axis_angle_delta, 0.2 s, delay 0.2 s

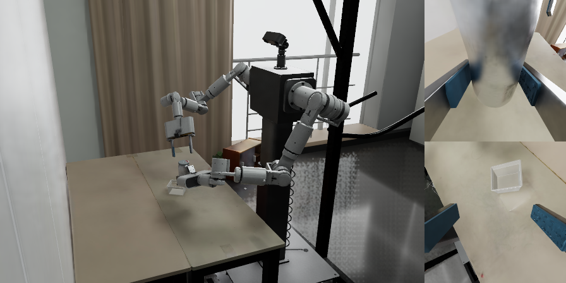R 459 -175 171, 6 57 -82, 80 -52 -30, 94. L 518 52 139, 19 -93 -31, -98 -20 0, 50. Camera 946 1615 908, -32 -88 -34, -94 34 0

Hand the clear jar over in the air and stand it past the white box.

right position: 1.8 11.4 2.7; rotation: 0.67 -0.57 0.48 25.0
left position: 0.1 0.0 0.2; rotation: 0.86 0.50 0.04 0.5; gripper: 0.8
